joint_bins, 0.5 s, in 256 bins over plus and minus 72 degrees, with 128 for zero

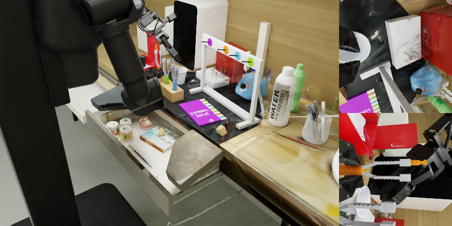R joints -17 -13 73 -79 -19 -17 -36, 421 153 95, 86 51 -6, 51 -86 -1, 18. L joints -48 45 -44 -85 80 62 -5, 535 136 123, 31 -61 -73, -46 -77 44, 16. Camera -380 -1075 737, 49 70 -52, 81 -58 -1

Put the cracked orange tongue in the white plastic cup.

125 129 132 133 125 124 126 0 128 128 128 128 128 128 128 42
